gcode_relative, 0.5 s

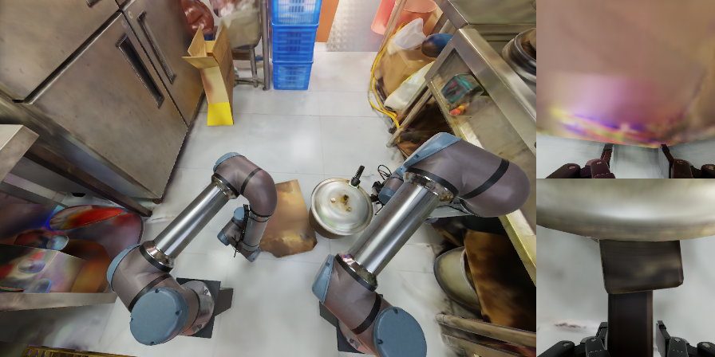R 558 -559 172, 1 -2 -100, 95 32 0, 50. L 373 172 13, 0 -4 -100, -95 -31 1, 48. Camera 91 1 1217, 48 6 -88, 7 -100 -3

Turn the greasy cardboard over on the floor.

T1 G91 G1 X-0.9 Y1.6 Z-0.8 A0.2 B0.1 C0.0 S11.3
T2 G91 G1 X0.5 Y-0.5 Z17.6 A-12.4 B3.7 C-0.5 S48.1
